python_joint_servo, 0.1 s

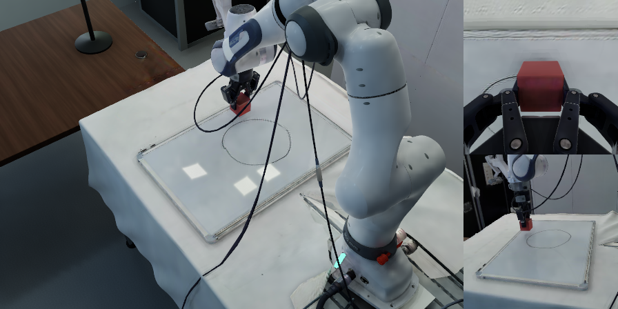R joints -6 30 -3 -112 3 141 -11, 608 -94 77, -1 1 -100, 0 -100 -1, 51. Camera -286 639 1136, 52 -41 -75, -61 -79 0
arm.servo_j([-0.109, 0.519, -0.046, -1.956, 0.045, 2.466, -0.198])
arm.gripper.move(0.051)

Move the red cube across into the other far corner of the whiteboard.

arm.servo_j([-0.169, 0.532, -0.061, -1.920, 0.050, 2.447, -0.273])
arm.gripper.move(0.011)
